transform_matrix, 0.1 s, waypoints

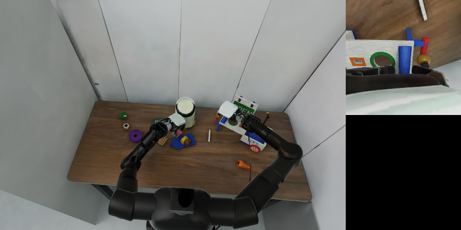R 573 -252 148, 24 -15 -96, 48 88 -2, 30, tips -42 130 170, -41 184 164, -32 123 100, -54 126 97, -74 129 93. L 487 30 67, -10 -9 -99, 73 -68 -1, 43, tips 12 121 181, 13 186 175, 16 127 110, 35 129 106, 53 131 102. Camera -137 25 1165, 57 4 -82, 6 -100 0
right matrix: -0.842 0.482 0.241 0.573 0.458 0.876 -0.152 -0.252 -0.285 -0.018 -0.959 0.148; gripper: 0.030; thumb: -0.042 0.130 0.170; index: -0.041 0.184 0.164; middle: -0.032 0.123 0.100; ring: -0.054 0.126 0.097; little: -0.074 0.129 0.093
left matrix: 0.671 0.735 -0.099 0.487 0.729 -0.678 -0.092 0.030 -0.135 -0.011 -0.991 0.067; gripper: 0.043; thumb: 0.012 0.121 0.181; index: 0.013 0.186 0.175; middle: 0.016 0.127 0.110; ring: 0.035 0.129 0.106; little: 0.053 0.131 0.102

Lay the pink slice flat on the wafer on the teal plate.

right matrix: -0.838 0.487 0.247 0.574 0.462 0.873 -0.154 -0.253 -0.291 -0.015 -0.957 0.149; gripper: 0.036; thumb: -0.042 0.131 0.170; index: -0.041 0.183 0.164; middle: -0.032 0.123 0.099
left matrix: 0.678 0.734 -0.028 0.493 0.734 -0.679 -0.013 0.038 -0.028 -0.012 -1.000 0.075; gripper: 0.000
